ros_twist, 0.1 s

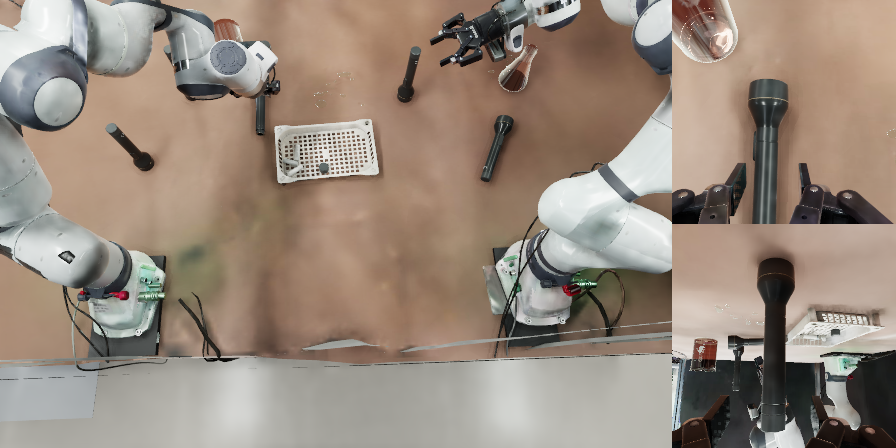R 558 -304 170, -26 91 -34, -96 -28 -1, 68. L 503 188 85, 41 -1 -91, 1 -100 2, 47. Camera -232 -19 1112, 31 0 -95, -3 -100 -1

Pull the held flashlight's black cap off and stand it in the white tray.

right_twist: {linear: {x: 0.000, y: 0.000, z: 0.000}, angular: {x: 0.00, y: 0.00, z: 0.00}}
right_gripper: {position: 0.068}
left_twist: {linear: {x: -0.004, y: 0.006, z: 0.001}, angular: {x: 0.00, y: -0.03, z: 0.00}}
left_gripper: {position: 0.046}
